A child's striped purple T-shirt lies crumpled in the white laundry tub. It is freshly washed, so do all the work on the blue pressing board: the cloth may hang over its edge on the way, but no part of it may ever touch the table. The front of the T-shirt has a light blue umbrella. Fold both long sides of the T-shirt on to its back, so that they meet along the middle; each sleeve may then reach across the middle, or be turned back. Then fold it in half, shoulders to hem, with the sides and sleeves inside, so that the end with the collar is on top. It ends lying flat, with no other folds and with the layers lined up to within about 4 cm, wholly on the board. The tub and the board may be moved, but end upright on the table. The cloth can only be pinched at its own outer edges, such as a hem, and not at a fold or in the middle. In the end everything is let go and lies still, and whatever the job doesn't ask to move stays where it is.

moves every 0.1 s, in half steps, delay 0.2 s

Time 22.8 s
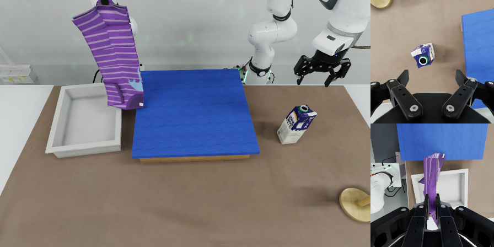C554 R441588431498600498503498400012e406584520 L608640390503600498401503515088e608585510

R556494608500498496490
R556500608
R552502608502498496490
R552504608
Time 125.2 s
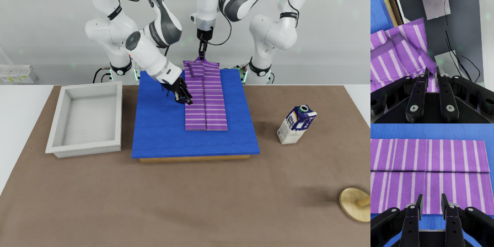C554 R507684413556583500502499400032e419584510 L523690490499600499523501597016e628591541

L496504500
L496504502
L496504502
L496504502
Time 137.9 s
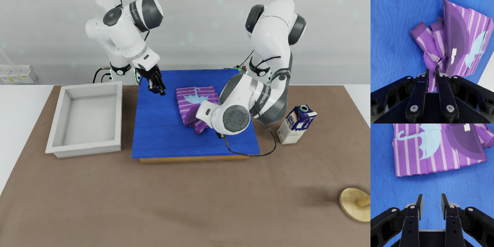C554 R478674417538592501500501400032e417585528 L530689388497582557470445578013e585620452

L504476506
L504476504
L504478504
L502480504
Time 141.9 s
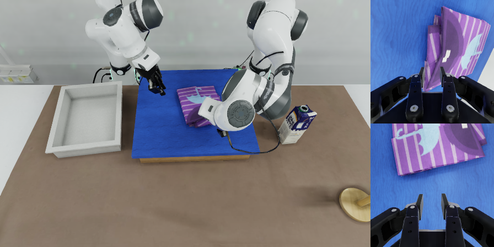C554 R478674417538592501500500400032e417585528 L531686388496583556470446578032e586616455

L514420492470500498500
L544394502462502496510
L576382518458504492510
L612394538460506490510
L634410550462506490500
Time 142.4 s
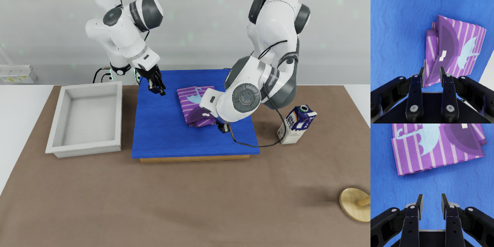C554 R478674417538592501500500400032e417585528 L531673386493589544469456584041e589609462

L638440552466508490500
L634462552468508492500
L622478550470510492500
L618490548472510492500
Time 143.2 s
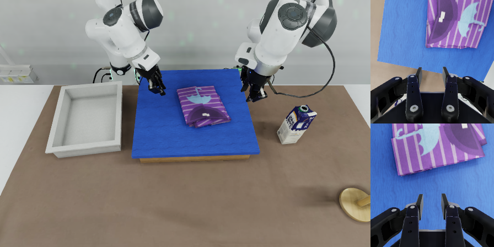C554 R478674417538592501500500400032e417585528 L560655395495598517468482593042e605588494

L576502528480510492500
L572504524482510490500
L566504520484510490500
L560504518486510492500
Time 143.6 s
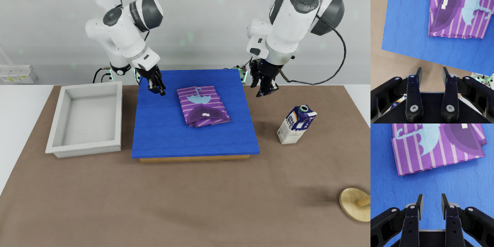C554 R478674417538592501501500400032e417585528 L568654398496599509469490594042e609585505

L554502514488510492500
L550502512488510492500
L548502512488508492500
L548502512488508490500
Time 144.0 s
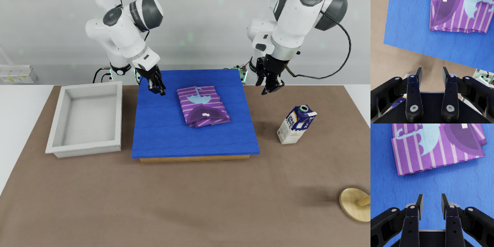C554 R478674417538592501501500400032e417585528 L572654400496600506469493595042e611585510

L548502512488510490500
L542502510490510492500
L536504508492510492500
L534506506492508492500
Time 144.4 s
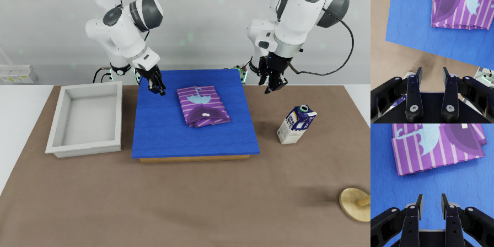C554 R478674417538592501501500400032e417585528 L574653401496600503469496595042e612585513

L530506504492508492500
L530506504494508492500
L530504504494508492500
L524502506494506494500
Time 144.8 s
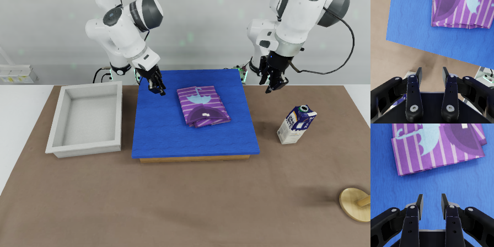C554 R478674417538592501501500400032e417585528 L575653401497600502470497595042e612585515

L516500506496504496500
L508500504
hold
hold
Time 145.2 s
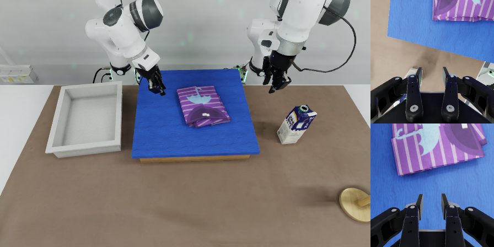C554 R478674417538592501501500400032e417585528 L579654402500600500472500596042e613585517

L496502496
L496502496
L496502496
L496502496
L496502496
L496502496
L498502496
L498500496
L498500496
hold
L498498496
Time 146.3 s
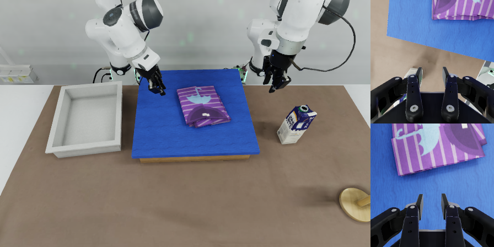C554 R478674417538592501501500400032e417585528 L579654402500600500473500596042e613585517

L500496498
L500496498
L500496498
hold
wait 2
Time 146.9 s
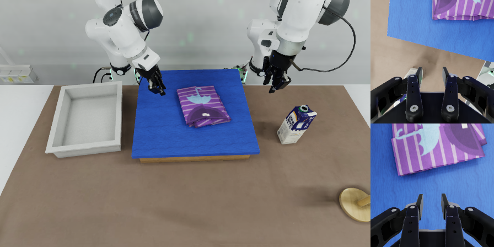C554 R478674417538592501501500400032e417585528 L579654401500600499473500596042e613585517

hold
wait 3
L476512490506500502460
L452524478510498502460
L428534466516498504460
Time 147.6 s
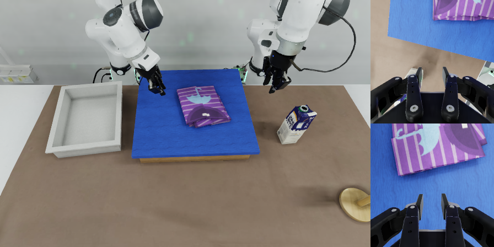C554 R478674417538592501501500400032e417585528 L578654401500600500473500596042e612585515

L436530470514498504475
L428532466516498508491
L422532466518498510500
L412532466520496512500
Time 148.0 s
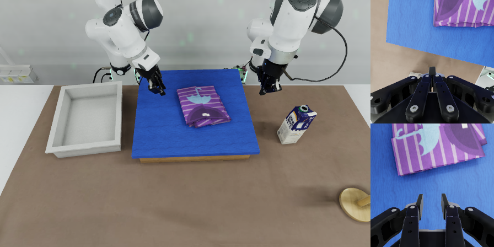C554 R478674417538592501501500400032e417585528 L571659396501600505472496596002e609585506

L428522474516498512500
L424522472516498512498
L420524470516496514498
L412526468518496514498
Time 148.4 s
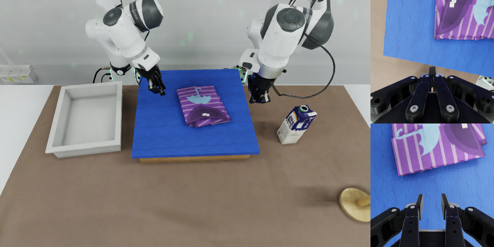C554 R478674417538592501501500400032e417585528 L562664391500599512472488595002e605587495

L428520476516496512498
L424522472516496512498
L418524470518496512498
L410526466520496514498
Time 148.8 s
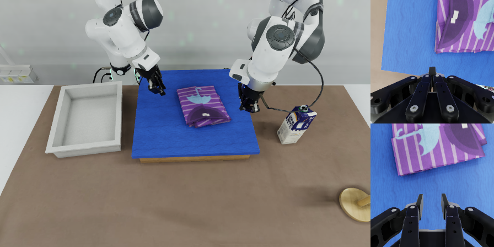C554 R478674417538592501501500400032e417585528 L553669387497598518471482594002e600591485

L426518474516498512498
L422524472518498514498
L418526474520496514498
L408528472522496516498
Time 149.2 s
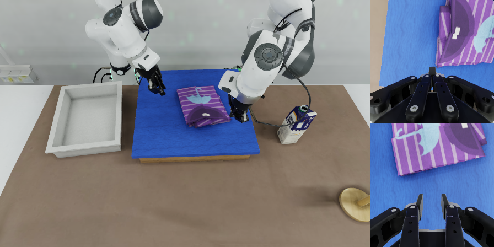C554 R478674417538592501501500400032e417585528 L544674383495597525471475592002e596597474

L426520478516496514498
L422524476518496514498
L418524478520496514498
L408526476522496516498
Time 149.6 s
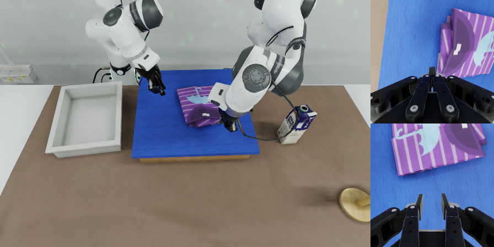C554 R478674417538592501501500400032e417585528 L535680379493594533470467589002e591606464

L404536474522496516498
L404546474522496516498
L424544484518496516498
L442540494512496514498
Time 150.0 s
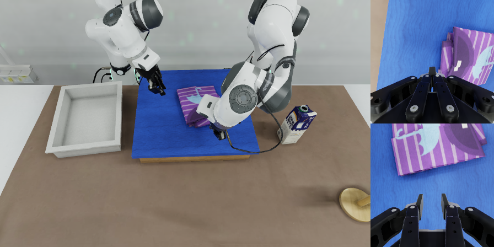C554 R478674417538592501501500400032e417585528 L524687377491591541470458586002e586617455

L460522506508496514498
L470504516504496512498
L472490522502496512498
L472490530502496512498
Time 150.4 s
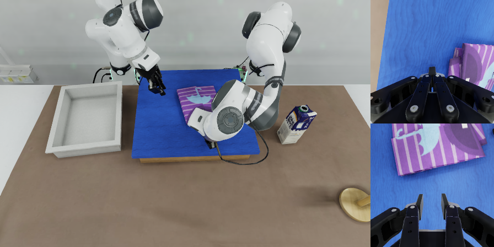C554 R478674417538592501501500400032e417585528 L519694377490589545471454584002e582625450

L474488538504496512498
L476486542504496510498
L478484544504496510498
L480482544504496510498
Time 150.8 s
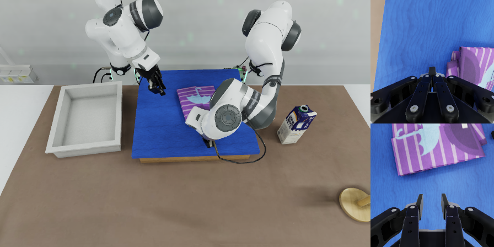C554 R478674417538592501501500400032e417585528 L517694378489589545471454584002e582624451

L484482536504496510498
L486480536504494510498
L486478532504494510498
L486476532504494512498
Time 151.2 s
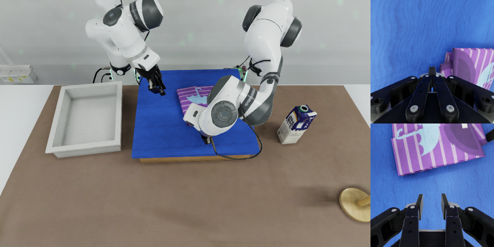C554 R478674417538592501501500400032e417585528 L516694382490589545471454584002e582621453

L484476532502496512498
L484476534502496510498
L484476534502496510498
L486478530502494510498
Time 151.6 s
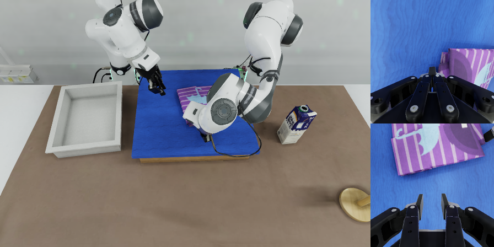C554 R478674417538592501501500400032e417585528 L515693384489589545471454584002e583619454

L488480524502494510498
L490482520504494510498
L490484518504496510498
L488484516504496510498
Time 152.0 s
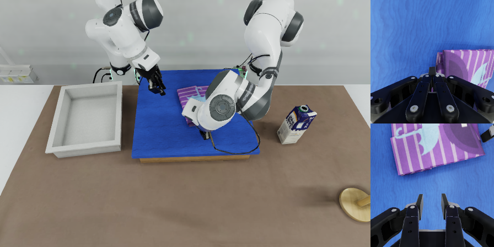C554 R478674417538592501501500400032e417585528 L515693385489589545471454584002e583617455

L488484516504496510498
L494486514502496508498
L500492512502498506498
L504498510
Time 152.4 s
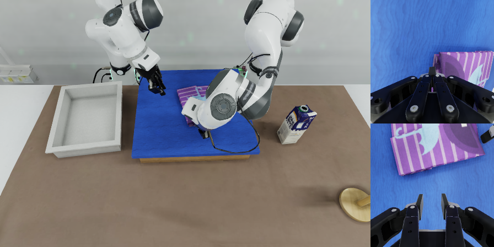C554 R478674417538592501501500400032e417585528 L513691386486588545471453583002e584616456

L502502506
hold
L498504498
L498502496
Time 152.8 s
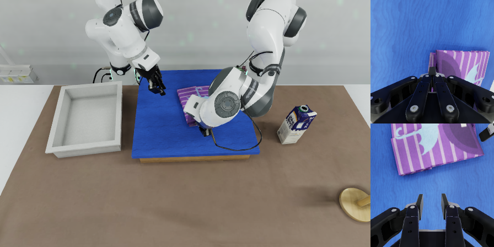C554 R478674417538592501501500400032e417585528 L513690388485587546471451582002e585614457

L498502496
L498500496
L498500496
L498500496
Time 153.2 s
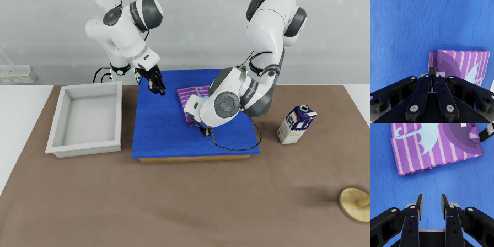C554 R478674417538592501501500400032e417585528 L513691388485587546472451583002e585614457

L498500496
L498500496
L504478484
L508454472
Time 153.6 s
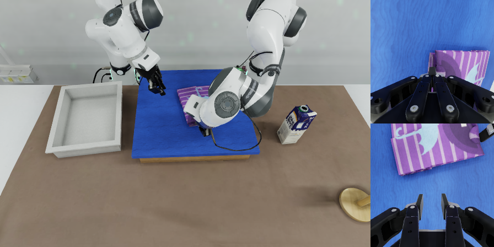C554 R478674417538592501501500400032e417585528 L513691388485587546472451583002e585614457

L528432468492500498540
L548420466486500494540
L580416476474502488539
L610412488464504482527
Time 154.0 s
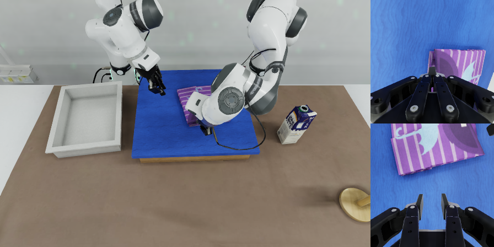C554 R478674417538592501501500400032e417585528 L515683384483588543472453584015e586612458

L622422504464504480515
L624436520466504482500
L622452530470504482500
L622470536474504484500
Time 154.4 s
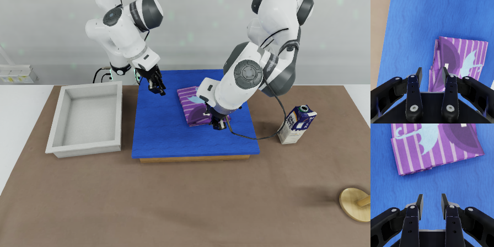C554 R478674417538592501501500400032e417585528 L527670381486595529471468590042e591604466

L620478538476502484500
L620482540478502484500
L620480540478504484500
L618478540478504486500
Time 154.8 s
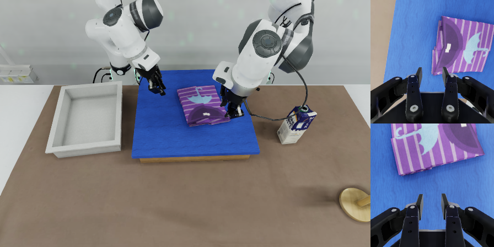C554 R478674417538592501501500400032e417585528 L541664384490598519471479593042e598594479

L612478538478504486500
L590484532482502488500
L580488530484502488500
L572490524486502488500
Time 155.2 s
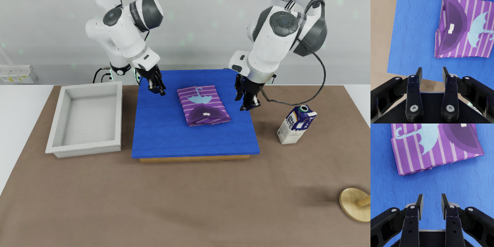C554 R478674417538592501501500400032e417585528 L554660388493599511471488595042e603589491

L568492520486504488500
L562494516488502488500
L556494514488502490500
L552494512490502490500
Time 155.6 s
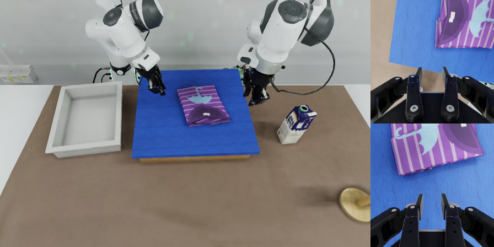C554 R478674417538592501501500400032e417585528 L560658391495600506472492596042e606586498

L548494510490502490500
L548494510490502490500
L546494510490502490500
L546494510492502490500
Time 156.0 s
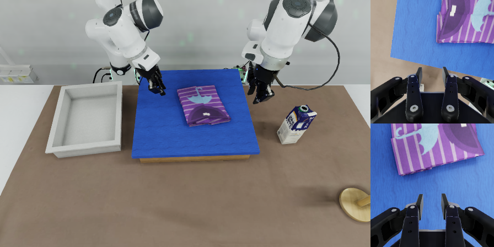C554 R478674417538592501501500400032e417585528 L563657392496600504472495596042e607586502

L540496508492502492500
L534498506494502492500
L530498504494502492500
L528500502494502492500
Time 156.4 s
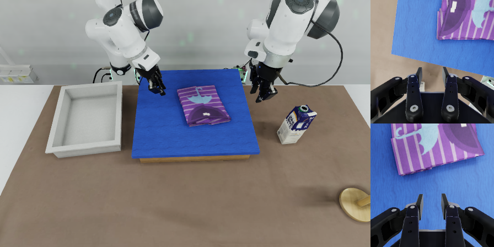C554 R478674417538592501501500400032e417585528 L566657393496600503472496596042e608585504

L528500502494502492500
L528500502494500492500
L522498504496500492500
L514498504
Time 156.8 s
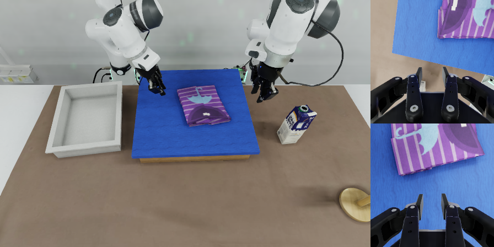C554 R478674417538592501501500400032e417585528 L567657392498600501473498596042e608585505

L506498504
hold
hold
L496502498
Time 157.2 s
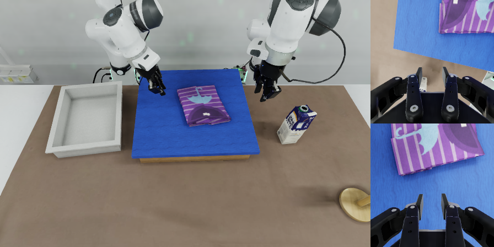C554 R478674417538592501501500400032e417585528 L570656393500600500473500596042e609585507

L496500498
L496500498
L496500498
L498500496
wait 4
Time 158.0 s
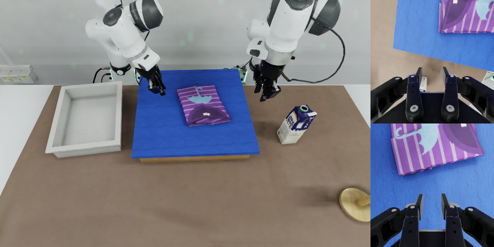C554 R478674417538592501501500400032e417585528 L569656393500600500473500596042e609585507

hold
hold
hold
L498500496
L498500496
L498500496
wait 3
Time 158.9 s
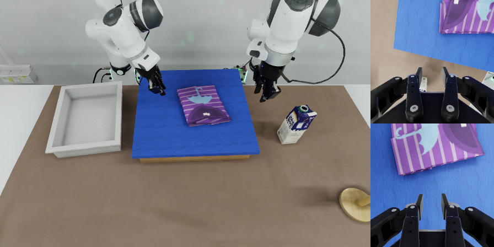C554 R478674417538592501501500400032e417585528 L569657393500600500472500596042e608585506

done
